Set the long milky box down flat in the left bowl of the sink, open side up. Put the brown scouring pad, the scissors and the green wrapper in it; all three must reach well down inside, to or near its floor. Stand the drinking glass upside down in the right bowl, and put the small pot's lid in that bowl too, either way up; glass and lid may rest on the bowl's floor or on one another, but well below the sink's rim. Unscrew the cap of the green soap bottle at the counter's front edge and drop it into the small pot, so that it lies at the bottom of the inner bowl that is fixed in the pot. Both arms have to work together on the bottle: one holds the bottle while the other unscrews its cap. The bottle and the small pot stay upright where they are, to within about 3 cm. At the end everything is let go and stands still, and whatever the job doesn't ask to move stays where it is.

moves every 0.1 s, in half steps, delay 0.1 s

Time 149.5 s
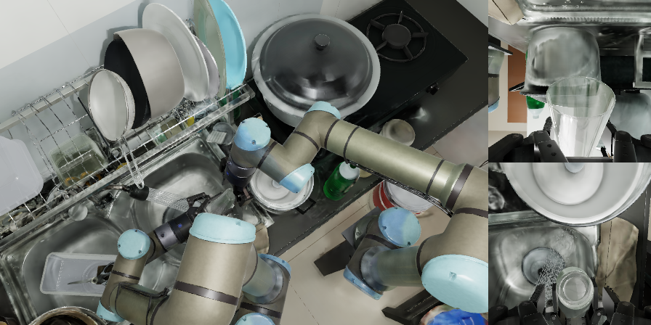C569 R486767330481597484548495412066 L483777327584503554446500584055

R499510497
R500510496
R500510496
R499510497
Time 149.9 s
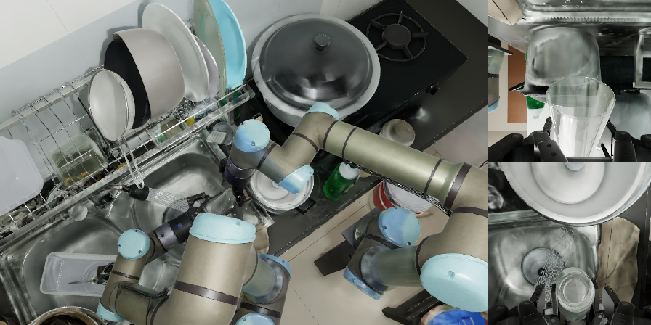C569 R485769330481597484548495412066 L483777327584503554446500584055

R499510497
R499510497
R501510498
R501508498
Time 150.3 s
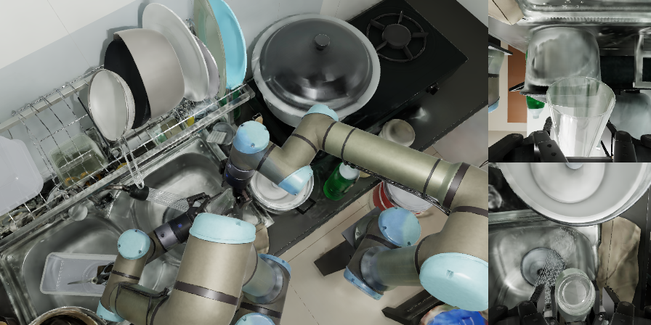C569 R485770329481597484548495412066 L483777327584503554446500584055

R501508498
R499508497
R499508497
R499508497
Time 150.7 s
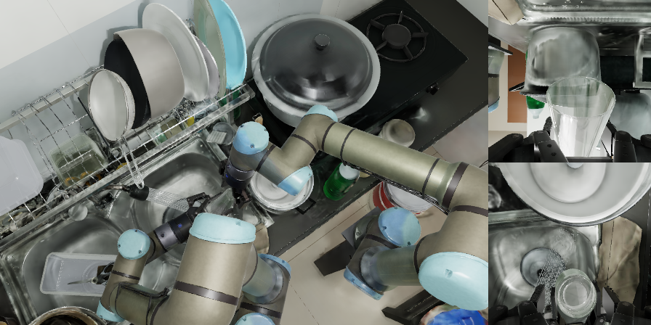C569 R485771329481597484548495412066 L483777327584503554446500584055

R501508498
R499508497
R502508497
R499506497
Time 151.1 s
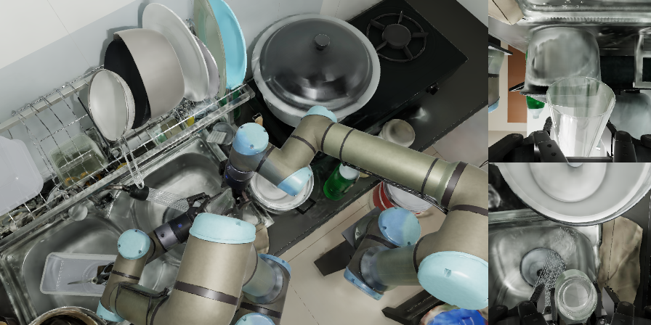C569 R485772329481597484548495412066 L483777327584503554446500584055

R501504498
hold
hold
hold
R501500498502498501460
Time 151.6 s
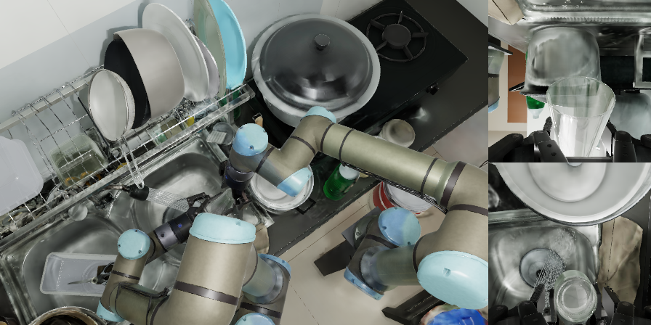C569 R485772329481597484548495412066 L483777327584503554446500584055

R501500498500498500460
R501500498500500500460
R500500500500500500460
R499500502500500500460
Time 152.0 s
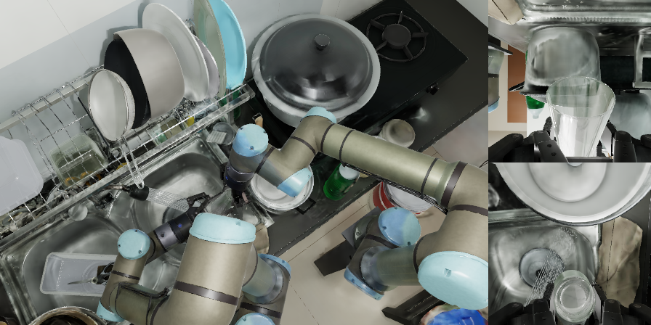C569 R485772329482597484548495413046 L483777327584503554446500584055

R499500502500500500460
R500500500500500500460 L500500500500500500522
L500500500500500500522
L492500493500500500522
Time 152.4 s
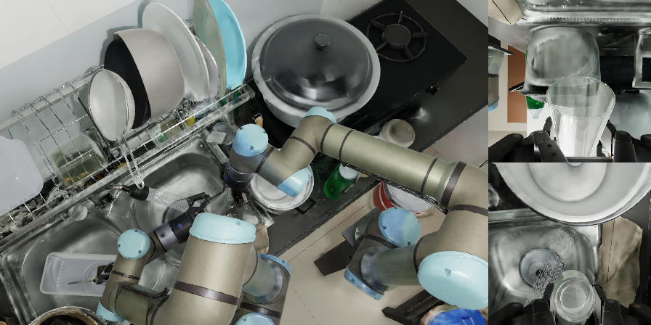C569 R485773329482597484548495413046 L483777327584503554446500584060

L484498491500500500516
L481498489
L483500490
L484500491
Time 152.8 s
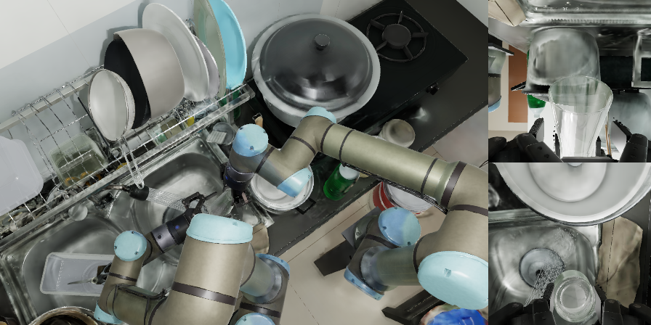C569 R485772329482597484548495413046 L481777326584503554446500584076

L484500491
L486498492
L488500493
L489498496
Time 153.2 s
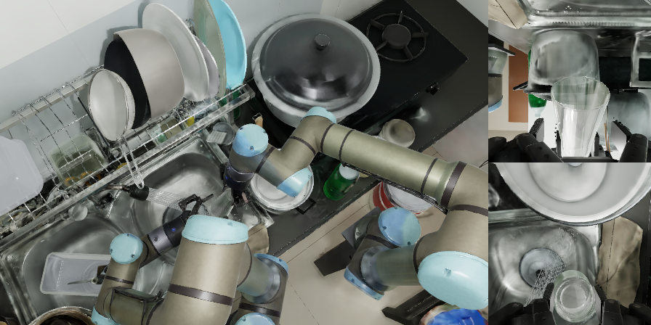C569 R485772329481597484548495413046 L478777324584503554446500584076

L490498497
L490496494
L491496495
L491496495
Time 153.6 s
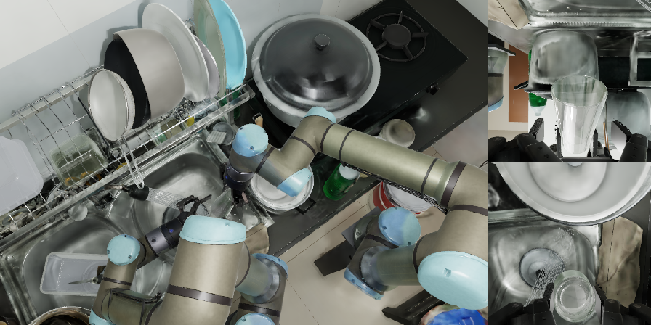C569 R485772329481597484548495413046 L477776323584503554446500584076

L492496498
L493496496
L491488495
L490480494
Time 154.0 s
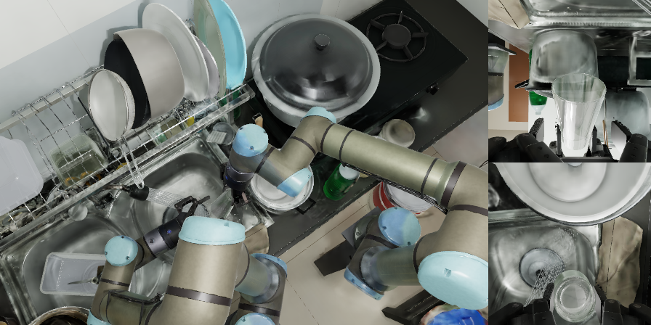C569 R485773329481597484548495413046 L476776322584503554446500584076

L492482498
L496492500
hold
hold
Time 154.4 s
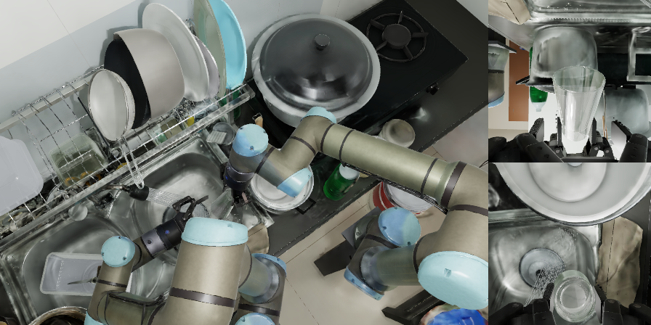C569 R485772329481597484548495413046 L475773322584503554446500584076

L469500470500498504500
L404500398494498515500
L355502323487500522500
L372502326483500520500
L437502401490500510500
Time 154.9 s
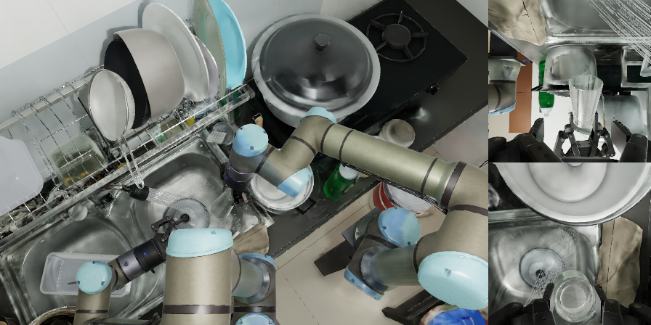C569 R485772329481597484548495413046 L458774302583514554446499584076

L486500473
hold
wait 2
R497506501499504497490
R493522500502510489490
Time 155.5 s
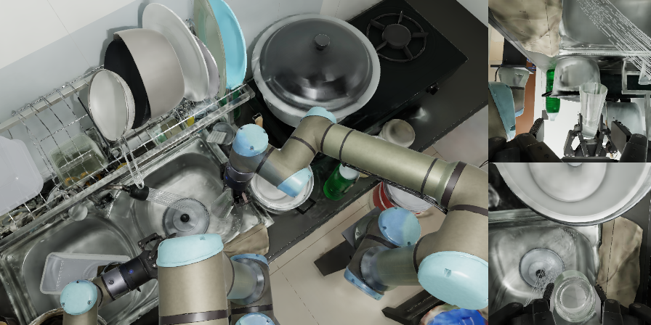C569 R485773329482597484548495412046 L453774294583518554446500584076

R487542499503518479490
R480560498506526469490
R478574494511532465490
R475580492517534463490
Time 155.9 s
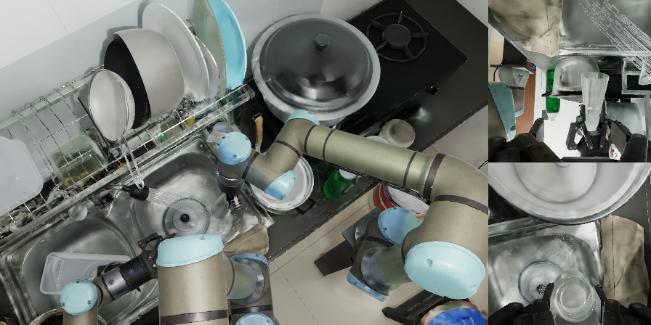C569 R483781329494599489536492407046 L453774294583518554446500584076

R474580489520532465490
R474572489522530471490
R481560489520524477490
R488538493512514486490
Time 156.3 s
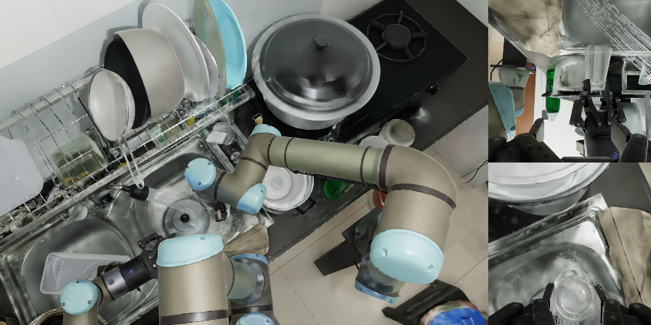C569 R478795327513599500515498401046 L453774294583518554446500584076

R495518497506506494490
R498504499
hold
hold
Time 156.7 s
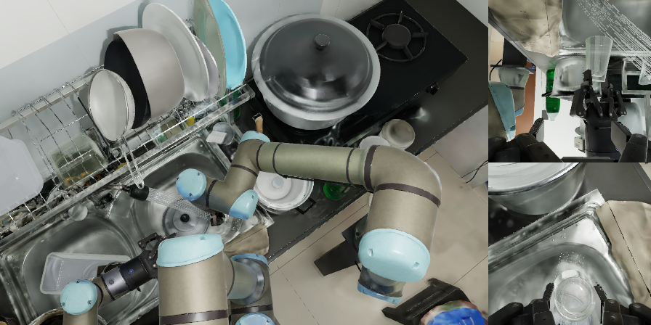C569 R477798326517598504510502401046 L453774294583518554446500584076

hold
R495512501499504497490
R485540503499516495490
R473578507496532491490
R467614509494548487490
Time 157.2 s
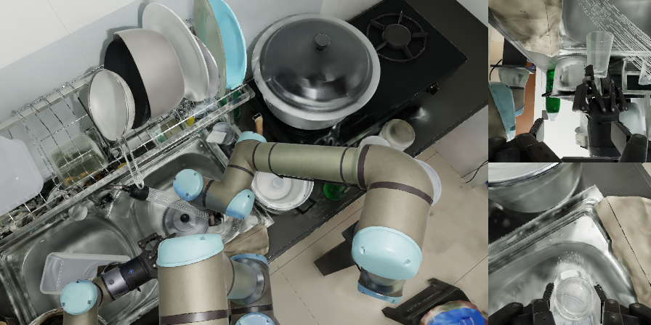C569 R475804326521598501501501400046 L453774294583518554446500584076

R466638510493556484490
R471648506495558481490
R479642504497554482490
R487620502498544483490
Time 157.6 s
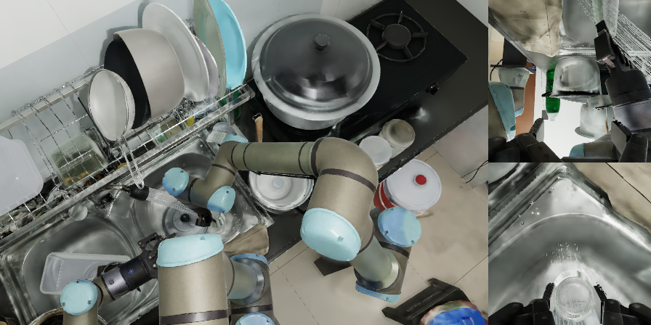C569 R470830327530595489466500406046 L453774294583518554446500584076

R495580501499528490490
R497536501500512496490
R499508502
hold
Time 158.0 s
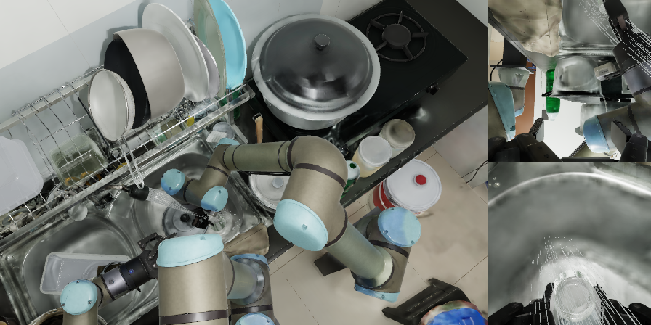C569 R469840328532593485455501411046 L453774294583518554446500584076

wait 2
R500502500
R500504500
R500506500
R500506500
R500506500
R500506500
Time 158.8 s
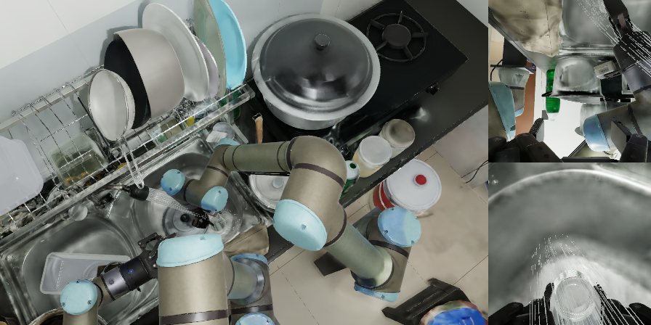C569 R469841328532593485455501411046 L453774294583518554446500584076

R500504500
hold
hold
hold
R500500500500500500520
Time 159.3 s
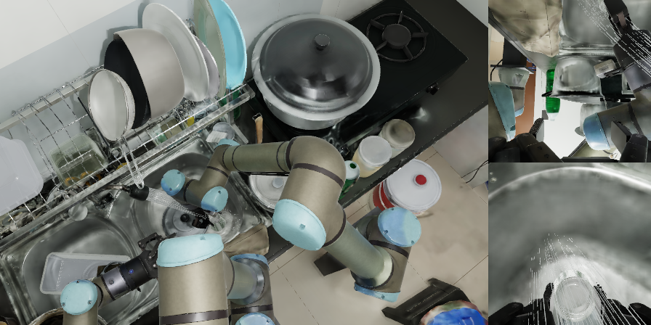C569 R469841328532593485455501411046 L453774294583518554446500584076

R500500500500500500520
R500496500500500500520
R500494500500500500515
R500482500
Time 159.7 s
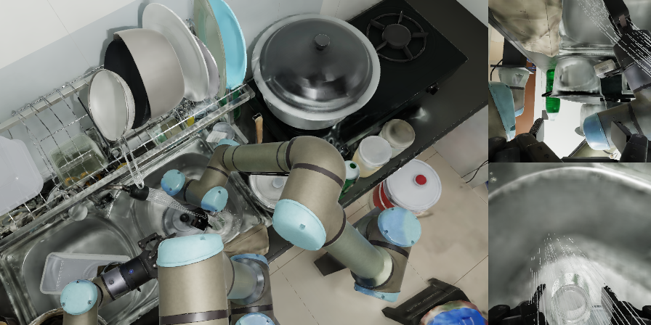C569 R469841328533593485455501411066 L453774294583518554446500584076

R500470500
R499462502
R497462501
R497470501
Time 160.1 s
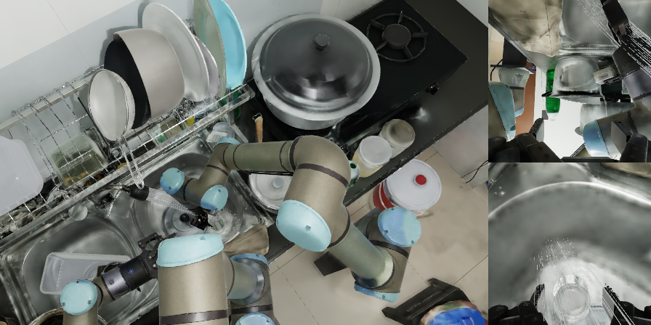C569 R470837327533593485455501411066 L453774294583518554446500584076

R497482501
R499492502
R499496502
R500496500
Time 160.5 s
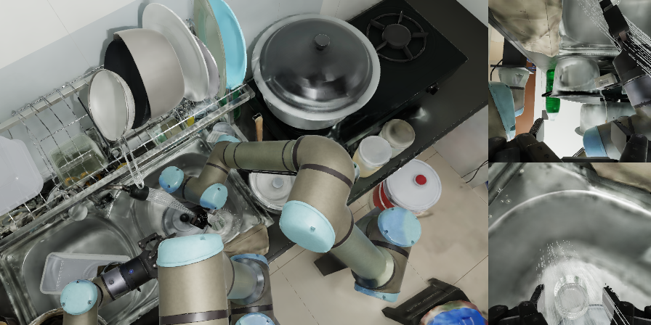C569 R469834328533593485455501411066 L453774294583518554446500584076

hold
hold
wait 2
R509468496
R532400489
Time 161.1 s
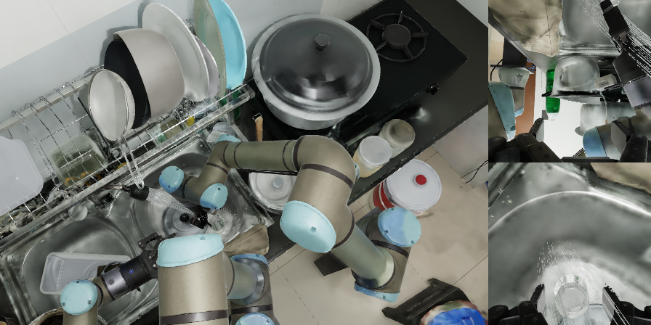C569 R469833328532593485455501411066 L453774294583518554446500584076

R558342480
R559356481
R534424490
R510482499
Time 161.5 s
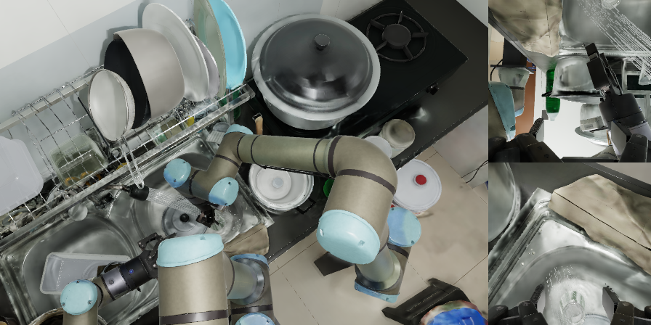C569 R478810325532593485455501411066 L453774294583518554446500584076

hold
hold
hold
hold
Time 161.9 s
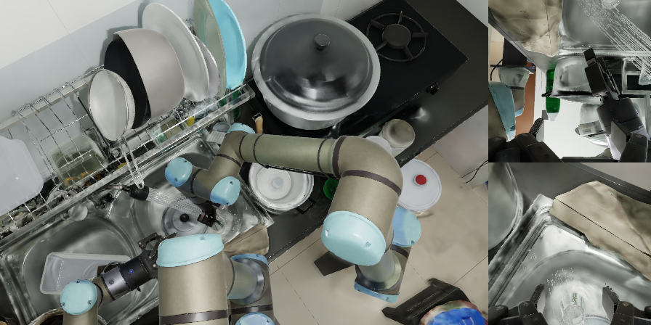C569 R479809325532593485455501411066 L453774294583518554446500584076

hold
hold
hold
hold
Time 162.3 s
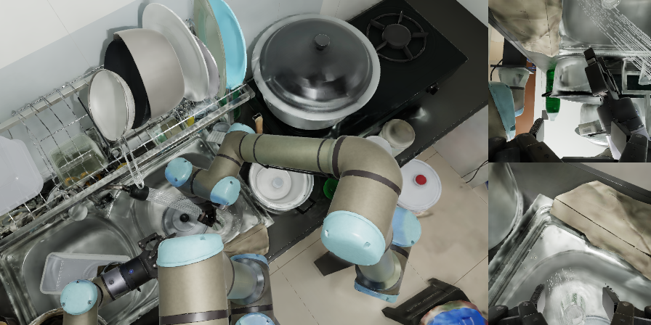C569 R479809325532593485455501411066 L453774294583518554446500584076

hold
hold
hold
hold
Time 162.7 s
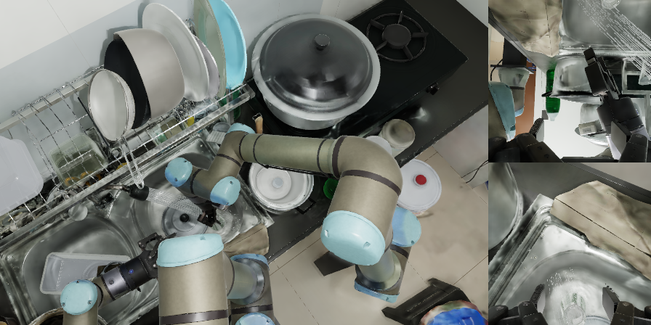C569 R479809325532593485455501411066 L453774294583518554446500584076

done
